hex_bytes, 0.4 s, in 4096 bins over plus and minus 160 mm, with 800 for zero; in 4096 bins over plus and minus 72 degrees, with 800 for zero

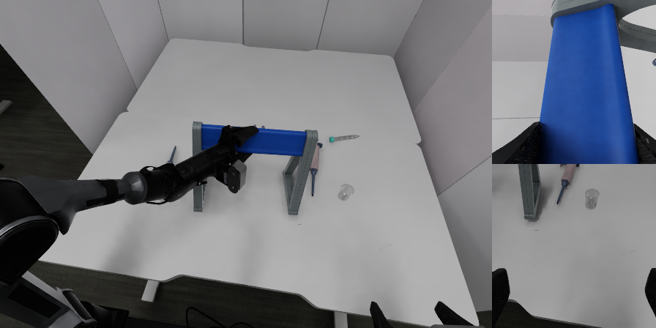R 264 462 35, 0 56 83, 100 -1 0, 101. L 13 459 396, 77 12 63, -8 99 -8, 58. Camera 710, 0 82 58, 100 0 0

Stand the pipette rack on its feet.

8008008008008008000007D695880181686B7F6D26
